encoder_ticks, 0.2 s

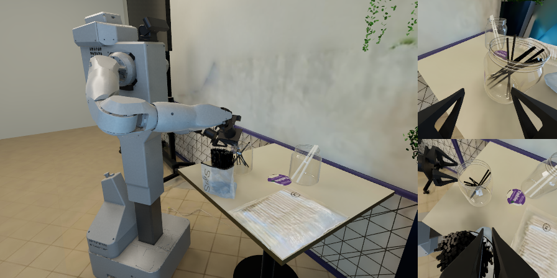R joints -71 -50 89 106 -50 -36 29, 546 -21 239, 12 63 -77, 99 -16 2, 15. L joints -32 4 2 -125 4 26 0, 439 242 134, 92 -1 -39, -1 -100 0, 89. Camera 816 -1125 675, -32 88 -34, 94 34 0
1244,1481,3058,3251,1474,1643,2377,15,1687,2088,2075,627,2093,2347,2052,89

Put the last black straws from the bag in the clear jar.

1239,1450,3062,3251,1478,1643,2389,16,1687,2088,2075,627,2093,2347,2052,89
